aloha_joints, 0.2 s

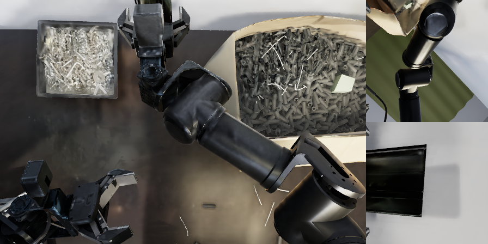R joints -41 -3 66 -62 -55 9 -52, 610 37 158, 90 0 -43, 2 -100 6, 107. L joints 32 44 -14 -122 62 15 -52, 209 60 258, 17 -97 18, -71 1 70, 106. Camera 313 22 863, 6 -6 -100, -1 -100 6
[0.565, 0.775, -0.251, -2.132, 1.088, 0.253, -0.912, 1.00, -0.717, -0.057, 1.159, -1.086, -0.966, 0.151, -0.906, 1.00]

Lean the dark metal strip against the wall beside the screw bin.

[0.565, 0.775, -0.251, -2.132, 1.088, 0.253, -0.912, 1.00, -0.699, -0.086, 1.164, -1.156, -0.969, 0.166, -0.944, 1.00]
